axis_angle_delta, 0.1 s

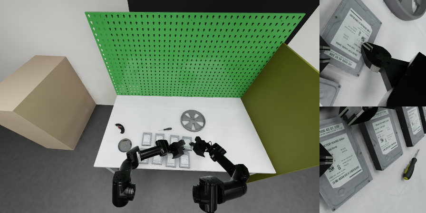R 452 -275 44, 39 62 -68, 85 -52 0, 0. L 409 -194 44, 28 -68 -68, -92 -39 1, 12. Camera -51 15 1299, 62 3 -79, 4 -100 0

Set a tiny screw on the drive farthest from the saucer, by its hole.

right position: -0.1 0.0 -0.3; rotation: -0.58 0.76 -0.29 0.4
left position: 0.2 0.2 0.1; rotation: 0.24 -0.49 0.84 0.2; gripper: 1.9
